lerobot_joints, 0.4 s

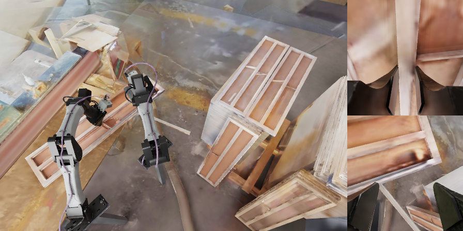R joints -30 52 50 -33 0 -18, 240 -382 204, 70 -41 -59, -32 -91 25, 87. L joints -42 138 127 -68 14 47, 356 -110 61, -2 -30 -95, -100 1 2, 24. Camera -335 -32 1060, 35 -36 -86, -72 -69 0
{"right_j1.pos": -29.9, "right_j2.pos": 52.1, "right_j3.pos": 49.7, "right_j4.pos": -33.2, "right_j5.pos": 0.2, "right_j6.pos": -17.9, "right_grip.pos": 100, "left_j1.pos": -41.9, "left_j2.pos": 138.0, "left_j3.pos": 127.2, "left_j4.pos": -67.9, "left_j5.pos": 13.6, "left_j6.pos": 47.0, "left_grip.pos": 28}

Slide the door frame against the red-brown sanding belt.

{"right_j1.pos": -29.9, "right_j2.pos": 52.1, "right_j3.pos": 49.7, "right_j4.pos": -33.2, "right_j5.pos": 0.2, "right_j6.pos": -17.9, "right_grip.pos": 100, "left_j1.pos": -41.9, "left_j2.pos": 136.7, "left_j3.pos": 127.2, "left_j4.pos": -67.4, "left_j5.pos": 13.7, "left_j6.pos": 46.9, "left_grip.pos": 0}
